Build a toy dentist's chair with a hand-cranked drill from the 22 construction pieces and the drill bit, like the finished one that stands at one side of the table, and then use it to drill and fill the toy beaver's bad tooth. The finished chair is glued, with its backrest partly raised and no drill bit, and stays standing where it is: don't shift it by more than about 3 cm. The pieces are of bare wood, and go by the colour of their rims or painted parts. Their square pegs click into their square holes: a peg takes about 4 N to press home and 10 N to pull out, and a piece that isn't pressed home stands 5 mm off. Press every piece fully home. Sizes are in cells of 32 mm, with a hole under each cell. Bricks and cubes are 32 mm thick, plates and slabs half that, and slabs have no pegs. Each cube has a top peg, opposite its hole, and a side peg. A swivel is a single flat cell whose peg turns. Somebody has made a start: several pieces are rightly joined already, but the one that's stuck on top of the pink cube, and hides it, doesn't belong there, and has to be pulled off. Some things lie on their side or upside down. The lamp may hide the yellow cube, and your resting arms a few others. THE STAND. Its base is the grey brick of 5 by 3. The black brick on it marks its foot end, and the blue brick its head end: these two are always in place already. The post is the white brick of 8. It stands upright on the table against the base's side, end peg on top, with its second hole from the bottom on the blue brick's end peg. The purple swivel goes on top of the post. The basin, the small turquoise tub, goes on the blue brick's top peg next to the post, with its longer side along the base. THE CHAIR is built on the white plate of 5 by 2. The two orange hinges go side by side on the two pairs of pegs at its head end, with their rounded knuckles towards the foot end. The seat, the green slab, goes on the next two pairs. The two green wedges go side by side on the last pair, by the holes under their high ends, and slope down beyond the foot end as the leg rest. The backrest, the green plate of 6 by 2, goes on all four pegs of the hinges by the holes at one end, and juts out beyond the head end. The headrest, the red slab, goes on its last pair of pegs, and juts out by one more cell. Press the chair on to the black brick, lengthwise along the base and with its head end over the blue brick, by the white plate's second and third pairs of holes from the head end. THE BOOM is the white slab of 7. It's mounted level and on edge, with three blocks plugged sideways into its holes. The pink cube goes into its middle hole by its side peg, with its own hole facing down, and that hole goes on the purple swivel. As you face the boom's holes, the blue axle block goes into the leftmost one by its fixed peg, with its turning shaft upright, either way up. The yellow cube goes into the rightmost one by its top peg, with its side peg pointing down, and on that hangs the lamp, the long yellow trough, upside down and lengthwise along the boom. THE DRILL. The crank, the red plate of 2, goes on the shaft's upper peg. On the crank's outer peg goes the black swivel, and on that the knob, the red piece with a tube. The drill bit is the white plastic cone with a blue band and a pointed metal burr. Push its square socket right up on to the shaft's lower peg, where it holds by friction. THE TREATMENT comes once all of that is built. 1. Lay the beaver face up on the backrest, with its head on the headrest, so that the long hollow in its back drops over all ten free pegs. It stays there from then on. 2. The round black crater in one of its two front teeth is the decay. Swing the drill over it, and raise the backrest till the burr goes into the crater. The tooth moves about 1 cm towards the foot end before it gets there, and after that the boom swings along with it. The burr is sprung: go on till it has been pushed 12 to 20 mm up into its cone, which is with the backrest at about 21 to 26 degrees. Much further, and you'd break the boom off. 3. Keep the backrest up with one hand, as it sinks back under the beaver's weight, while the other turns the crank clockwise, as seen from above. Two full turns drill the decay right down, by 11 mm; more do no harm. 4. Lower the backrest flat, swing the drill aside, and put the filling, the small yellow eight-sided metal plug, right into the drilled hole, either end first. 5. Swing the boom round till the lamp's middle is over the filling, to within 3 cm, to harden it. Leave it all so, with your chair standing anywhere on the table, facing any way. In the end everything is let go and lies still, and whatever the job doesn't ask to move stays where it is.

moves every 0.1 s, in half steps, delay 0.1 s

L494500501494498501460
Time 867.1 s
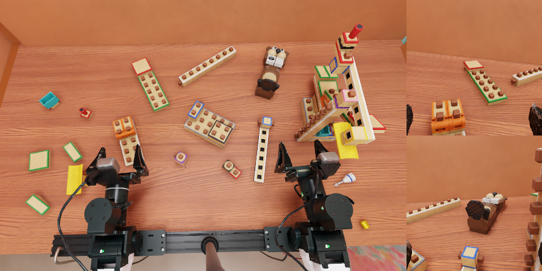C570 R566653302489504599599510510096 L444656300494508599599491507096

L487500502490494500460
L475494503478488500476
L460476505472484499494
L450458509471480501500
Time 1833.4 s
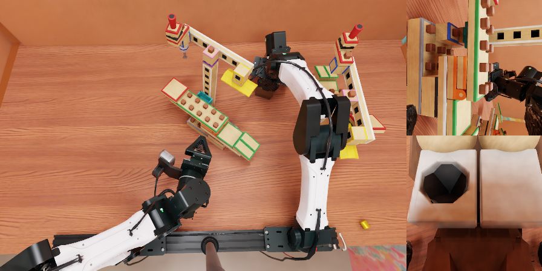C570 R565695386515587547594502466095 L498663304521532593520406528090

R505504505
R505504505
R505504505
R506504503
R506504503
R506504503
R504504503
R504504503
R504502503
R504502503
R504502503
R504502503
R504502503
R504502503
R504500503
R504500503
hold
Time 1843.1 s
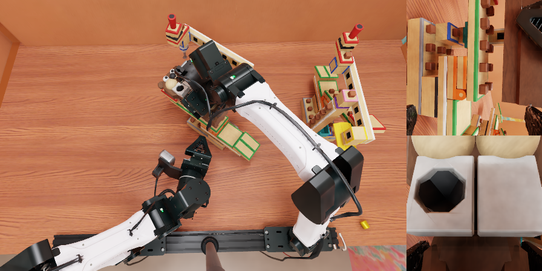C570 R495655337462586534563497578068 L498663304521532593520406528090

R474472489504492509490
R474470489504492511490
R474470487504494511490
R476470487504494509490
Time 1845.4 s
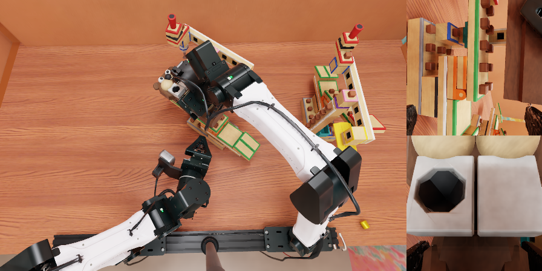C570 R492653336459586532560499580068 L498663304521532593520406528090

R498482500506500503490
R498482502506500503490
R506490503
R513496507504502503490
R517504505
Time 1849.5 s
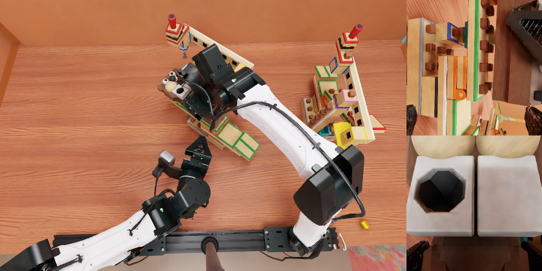C570 R494657337459585532560499580068 L498663304521532593520406528090

R504514501
R504518501494500497490
R504520499495500495490
R502518498495500495490
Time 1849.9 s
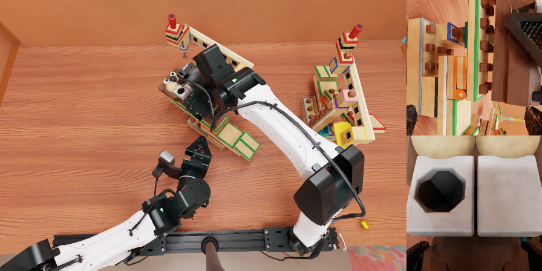C570 R495658337459585532560499580068 L498663304521532593520406528090

R502516498
R502514500
R502514502
R500512502
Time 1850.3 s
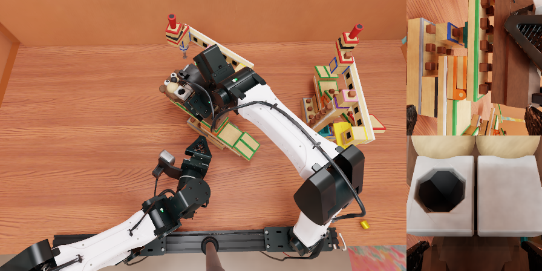C570 R495658337460586531560499580068 L498663304521532593520406528090

R500512502
R500512502
R500512502
R500512502
R500512502
R499512504
R497510506
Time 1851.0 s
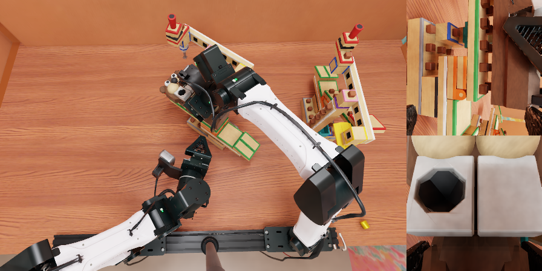C570 R496658336460586531560499580068 L498663304521532593520406528090

R497510506
R497510506
R497510506
R497508506
R497506506
R499500504
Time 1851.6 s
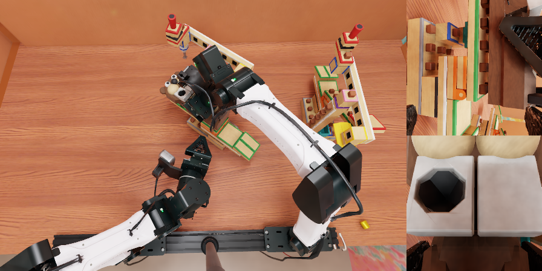C570 R496660336461587530560500580068 L498663304521532593520406528090

R499496504
R497494504
R499494504
R499494504
R497494504
R497494504
R499494504
R497494504
R497494504
R499494506
R499494508504500503490
R499494508
R499494508
R499498504
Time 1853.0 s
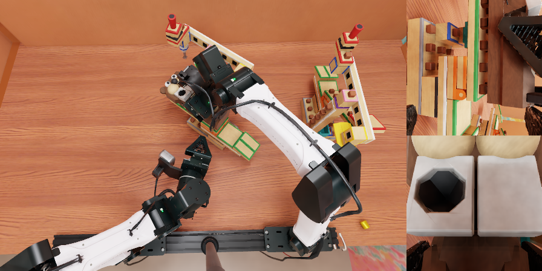C570 R496660337461587530560499580068 L498663304521532593520406528090

R499500504
R499504504
R500508502
R500512500
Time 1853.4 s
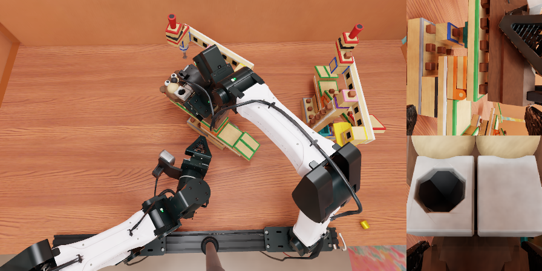C570 R495659337460586531560499580068 L498663304521532593520406528090

R502518498
R503522494
R503526493
R505524493
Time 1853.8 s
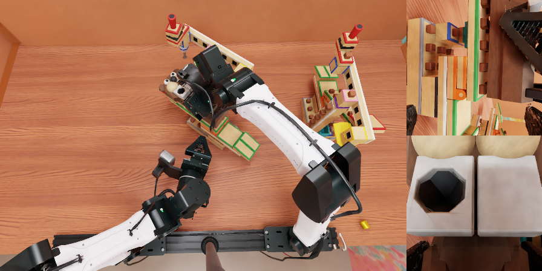C570 R495660338459585532560498580068 L498663304521532593520406528090

R506524491
R506526491494500497490
R506528491495500495490
R506528491495500495490
R506528491494500497490
R506528491494500497490
R506528491495500495490
R506528491495500495490
R506528491494500497490
R506528491494500497490
R506528491495500495490
R506528491495500495490
R506528491494500497490
R506528491494500497490
R506528491495500495490
R506528491495500495490
R506528491494500497490
R506528491494500497490
R506528491495500495490
R506528491495500495490
R506528491495500495490
R506528491494500497490
R506528491494500497490
R508526491495500495490
R508526489495500495490
R508524489493500495490
R508524489493500495490
R508524487493500495490
R508524487493500495490
R510524488493500495490
R511524486493500495490
R511526486491500494490
R511528484491500494490
R511528486491500494490
R511530486491500494490
R511530486491500494490
R511530486491500494490
R511530486491500494490
R511530484491500494490
R511530486491500494490
R511528486491500494490
R511528486491500494490
R511528486493500495490
R508518489495500495490
R508510491497500495490
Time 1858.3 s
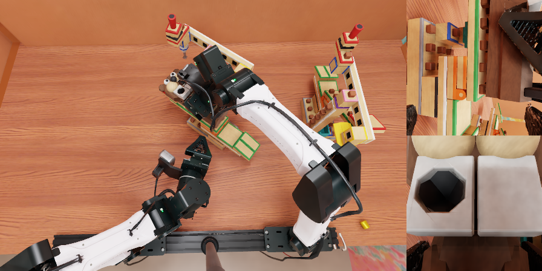C570 R495660338459585532560499580068 L498663304521532593520406528090

R505502493498500498490
R505494495
R505490495500500498490
R503484496
R503482496502500500490
R503482496
R503482496
R503482496
R503482496
R502482498
R500484502
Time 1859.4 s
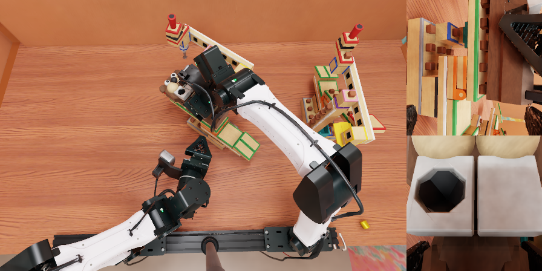C570 R496660337460586531560499580068 L498663304521532593520406528090

R497482506507500503490
R492478511509500504490
R494480511509500504490
R494480509507500505490
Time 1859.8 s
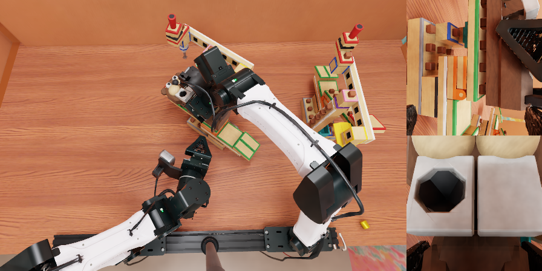C570 R496661336461587530560500580068 L498663304521532593520406528090

R492480509507500505490
R492480509507500505490
R492480509507500505490
R492478509507500505490
R492480509507500505490
R492480509507502505490
R492480509507500505490
R494480509507500505490
R495480507507500505490
R493480507507500505490
R495482507507500503490
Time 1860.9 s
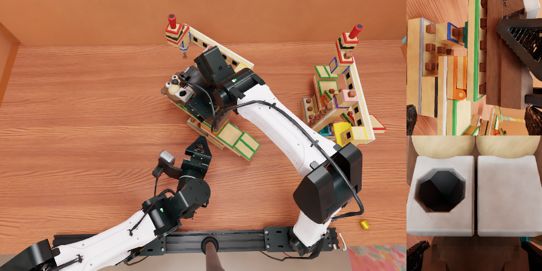C570 R496660336461587530560499580068 L498663304521532593520406528090

R495482507506500503490
R495482507506500503490
R495480507507500505490
R495480507507500505490
R495482507506502503490
R495482505506500503490
R495482505506500503490
R493480507507500505490
R493480507507500505490
R491484504506500503490
R491488504
R491492506
R493496507504500503490
R493500507
R493504507502500500490
R493508505
R493510505500500500490
R493514505
R493518505
R491520504498500500490
R493524505
R493524503
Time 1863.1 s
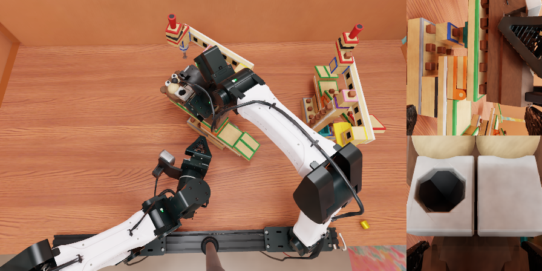C570 R496660337460586531560499580068 L498663304521532593520406528090

R493524503
R493524503
R493524503
R493524503
R495524503
R495522503
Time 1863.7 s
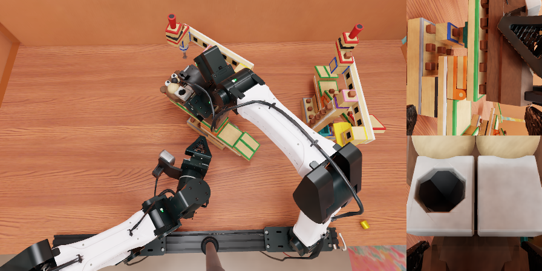C570 R496660337460586531560499580068 L498663304521532593520406528090

R496522501
R498522502
R498514502
R496506499498500500490
R494500499
R494492497502500500490
R496490497
R494488497
R495488495
R496488497
R496492497
R496494497
R494498497
R497504495498500500490
R497508495
R494514497496500497490
R494518497
R494520497
R494524497494500497490
R494526497494500497490
R494526497494500497490
R494526497494500497490
R494526497494500497490
R494526497494500497490
R494526497494500497490
R494526497494500497490
R494526497494500497490
R494526497494500497490
R494516497496500497490
R494504497498500500490
R494494497502500500490
R494484497504500503490
R496478497
R495470495506500503490
R495470495505500505490
R494468497507500505490
R495470495506500503490
R497470495506500503490
R494468497505500505490
R494468497505500505490
R495468495507500505490
R495470495505500505490
R495470495506500503490
R494470497505500505490
R494470497505500505490
R495470495505500505490
R494470497505500505490
R495470495506500503490
R494470497505500505490
R494470497507500505490
R494470497505500505490
R495470495506500503490
R494470497505500505490
R494470497505500505490
R494470497505500505490
R494470497505500505490
R494470497505500505490
R494470497505500505490
R494470497505500505490
R494472497506500503490
R496476497506498503490
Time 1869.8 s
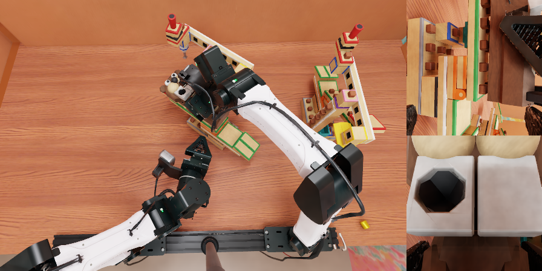C570 R495659337459586532560498580068 L498663304521532593520406528090

R498484500
R500492502
R500496502
R500496502
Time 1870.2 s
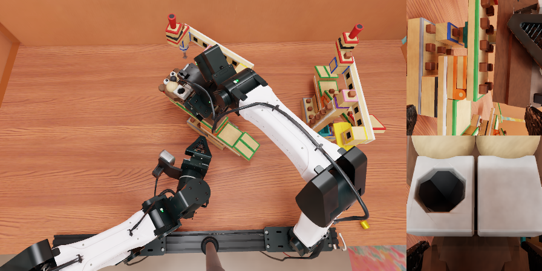C570 R495657337458585533560498580068 L498663304521532593520406528090

R499502504500500500490
R501508504500502498490
R501512506498502498490
R501518506
R501522504497502495490
R501526504495502495490
R501528504495502495490
R501530504495502495490
R501534504493502495490
R501536504493500493490
R501540504493500493490
R501542506493500493490
R501544506491500492490
R501548506491500492490
R501546506491500492490
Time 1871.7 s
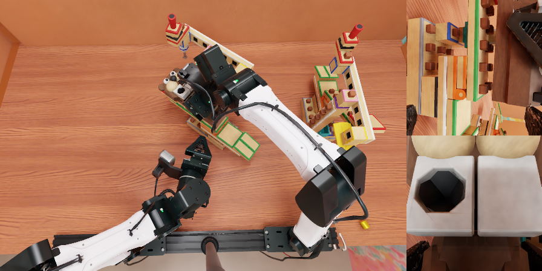C570 R495657337458585533560498580068 L498663304521532593520406528090

R501544504491500492490
R501540504493500493490
R501538504493500493490
R501538504493500493490
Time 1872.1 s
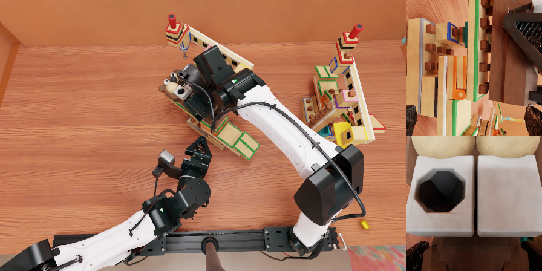C570 R495659337459585532560499580068 L498663304521532593520406528090

R501538504493500493490
R501538504493500493490
R501538504493500493490
R501530504495500495490
R502526502495500495490
R504526501495500495490
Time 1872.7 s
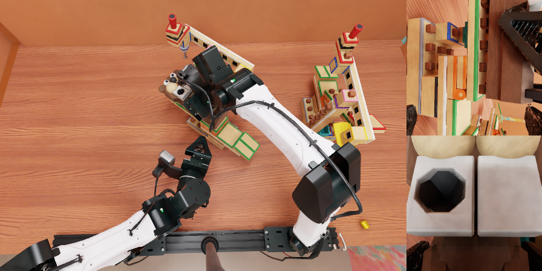C570 R495660338459586532560499580068 L498663304521532593520406528090

R504526501495500495490
R504526501495500495490
R504526501495500495490
R504516499497500495490
R506506499498500498490
R507500497500500498490
R509494498
R511492496503502496490
R511488496
R513488494
R513488494
R513488494
R511488494
R511488494
R511488496
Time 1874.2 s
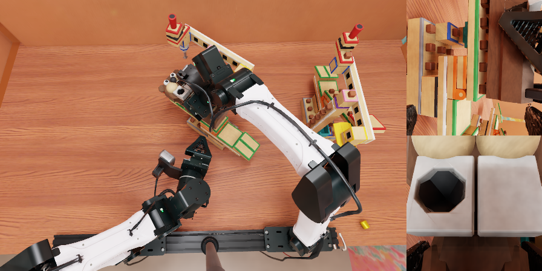C570 R495660338459586532560499580068 L498663304521532593520406528090

R511488496
R509488496
R509488496
R509488496
R509488496
R509488496
R507490497
R502488500
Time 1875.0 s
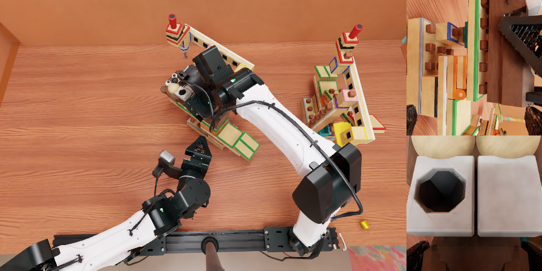C570 R496660337462587532561498579068 L498663304521532593520406528090

R498488498
R498490498
R498490498
R498490498
R498490498
R498490498
R498492498
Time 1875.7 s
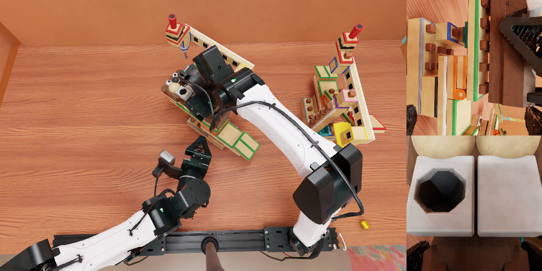C570 R496659337462587533561497579068 L498663304521532593520406528090

R496496499
hold
R496502499
R496502499
hold
R496500499
R496500499
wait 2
R496504499
R496508499498500502490
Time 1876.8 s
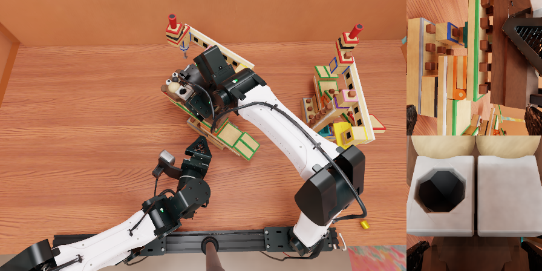C570 R496658337461586533561497579068 L498663304521532593520406528090

R498512500496500499490
R498514500
R498518500494500497490
R498522500494500497490
R498524500494500497490
R500528500493500497490
R498530500493500497490
R500534500493500495490
R500536500491500494490
R500540502491500494490
R500542502491500494490
R500544502489500494490
R500546502489500494490
R500548502489500494490
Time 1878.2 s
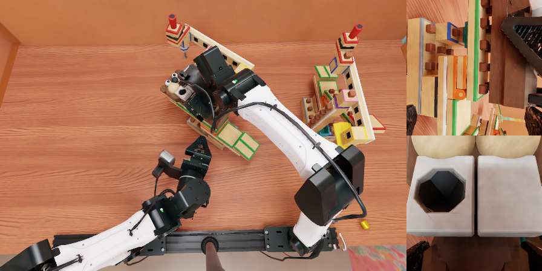C570 R496659337461586533561497580068 L498663304521532593520406528090

R500544502491500494490
R500542502491500494490
R500542502491500494490
R500542502491500494490
R500540502491500494490
R500542502491500494490
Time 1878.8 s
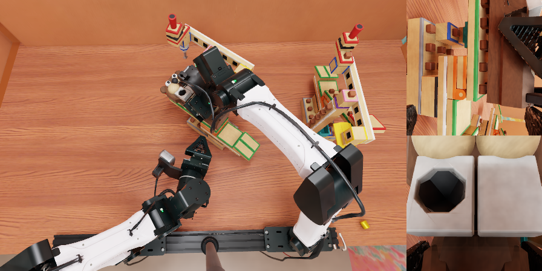C570 R496660337461587532560498580068 L498663304521532593520406528090

R502534502493500495490
R502526502495502495490
R502524500495502495490
R502524500495500495490
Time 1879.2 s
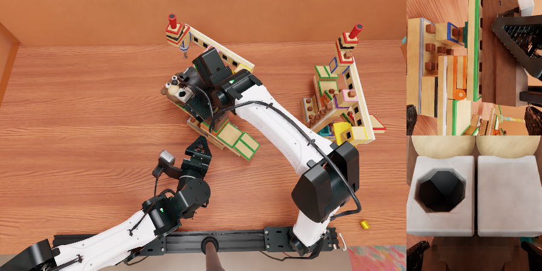C570 R496662337462587530560499580068 L498663304521532593520406528090

R502522502495500495490
R502522502495500495490
R502522502495502495490
R502522502495502495490
R502522502495502495490
R502522502495500495490
R502522502495500495490
R502518502
R502512502
R502512502
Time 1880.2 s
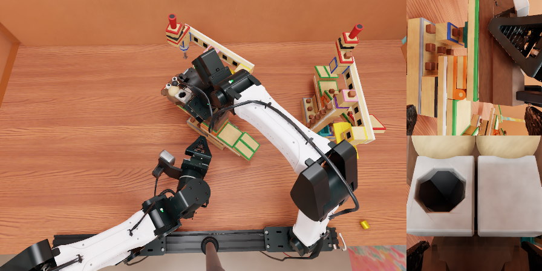C570 R496663337462588530560499580068 L498663304521532593520406528090

R502512502
R502512502
R502512502
R502512502
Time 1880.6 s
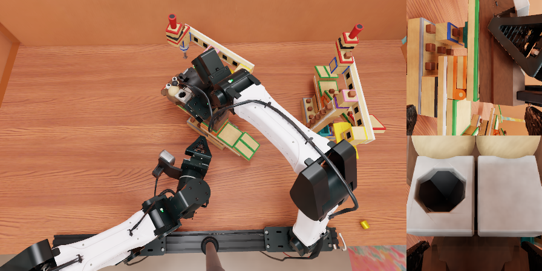C570 R496663337462588529560499580068 L498663304521532593520406528090

R502512502
R502512500
R502512500
R500506500
R500500498500500500490
hold
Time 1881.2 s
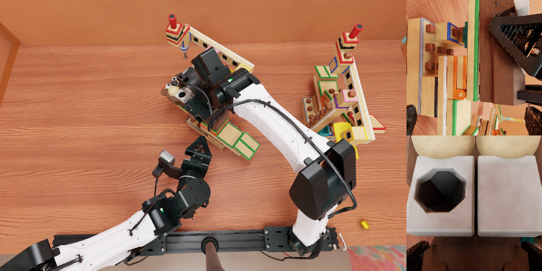C570 R496663337463588529560499580068 L498663304521532593520406528090

hold
R500500498500500500514
R500500498500500500508
R500500498500500500506
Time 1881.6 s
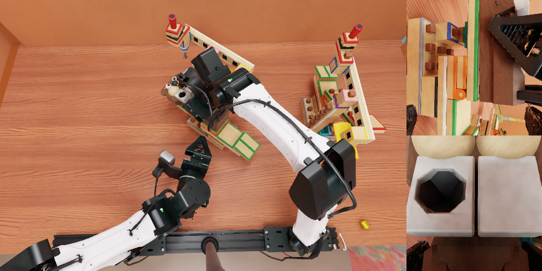C570 R496663337463588529560499580073 L498663304521532593520406528090

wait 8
R500482498504500501500
R500468498508500501500
R501462496508500500500
R501456496511500498500
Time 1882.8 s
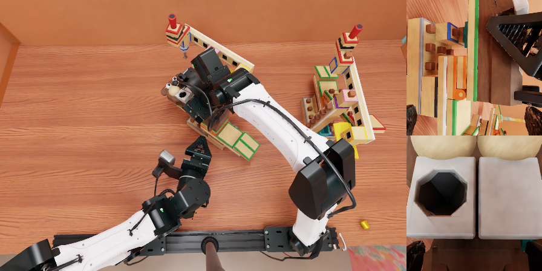C570 R496663337463589529560499580075 L498663304521532593520406528090

R498448498513500498500
R495440503514500501500
R493434505518500499500
R493430505521500498500
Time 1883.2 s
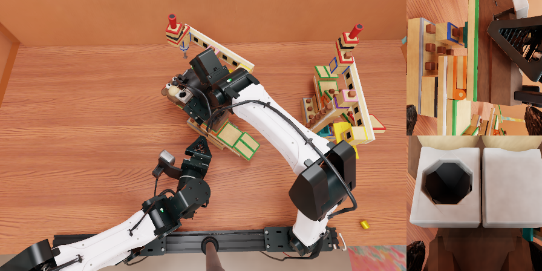C570 R497662336466590529560497580075 L498663304521532593520406528090

R491430502521500496500 L496496501501502504500
R491430502522500494500 L494496501501504506500
R485426495520500493500 L486488499503512517506
R478420486518500493500 L478484498505520527506
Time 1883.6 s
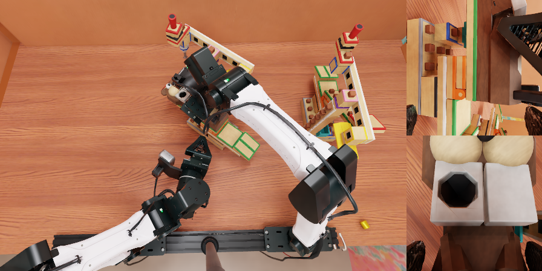C570 R496658335471590534559489580075 L497662304521532593522406527091

R471416482518500493500 L472482497507526536500
R471422482518502493500 L471490493508532544500
R476438500516506499480 L477498492509534549500
R485456515513510505480 L485498491511538549500
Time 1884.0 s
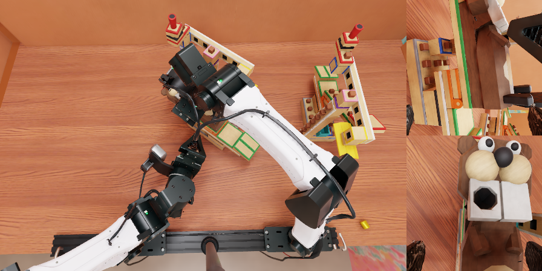C570 R491647331473588538556482581070 L492657304524531592537410520095

R489452537515516517491 L498506498511538551500
R483440548518518526500 L509510506513538549500
R482422554520518534500 L516514511514538547500
R486410552522518537500 L517512515516536546500
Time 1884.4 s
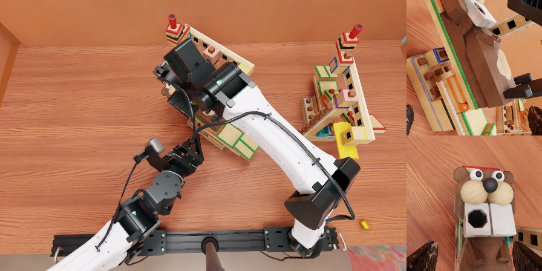C570 R488640334468582547560480577056 L490655305531530590558419507095

R496424544516516532500 L517518509511530539500
R499414538516514534500 L515516509513530537500
R499400538519514538500 L514512513515530537500
R500404533518512534500 L510510510513524531500
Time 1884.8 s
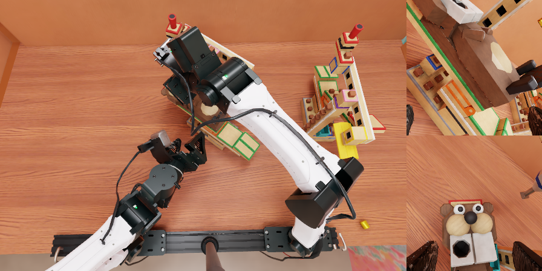C570 R485632342461573556568482571056 L492655308537530588572430493095

R505398529521512539500 L510512510514526535500
R504388531524512543500 L510504514520528536500
R515388529526512548500 L508502520525532539500
R521404526522510547500 L511502518527534542500
